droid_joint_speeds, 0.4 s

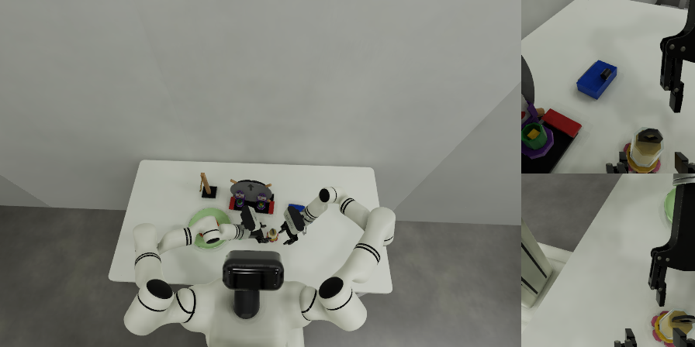R joints 53 72 -148 -71 119 61 -92, 291 -134 113, -18 46 -87, 94 34 -1, 45. L joints -48 -99 149 86 -51 -31 -3, 320 -56 80, 22 -60 -77, -94 -34 0, 53. Camera -86 -41 1330, 49 0 -87, -2 -100 -1

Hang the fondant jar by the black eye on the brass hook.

[0.00, 0.00, 0.00, 0.00, 0.00, 0.00, 0.00, 0.26, -0.18, -0.20, 0.08, -0.41, -0.22, 0.17, 0.20, 0.10]
